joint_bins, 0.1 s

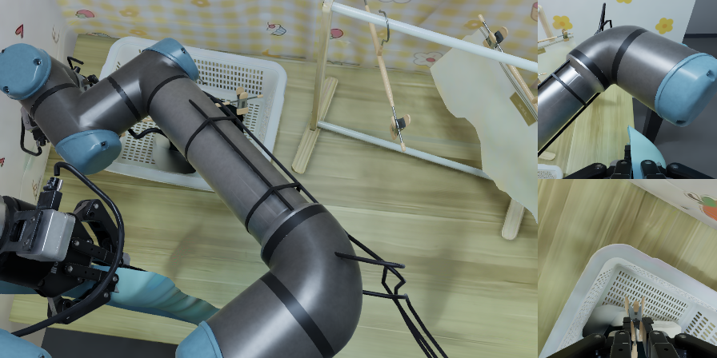R joints 136 -34 49 -104 -104 112, 529 362 149, 17 -18 -97, 90 42 8, 15. L joints 79 -129 111 -78 -129 -102, 214 200 531, -4 -64 -77, -100 5 2, 6. Camera 124 40 1255, 29 4 -96, 12 -99 0

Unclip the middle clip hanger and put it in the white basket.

128 128 129 127 128 128 0 128 128 128 128 128 128 0
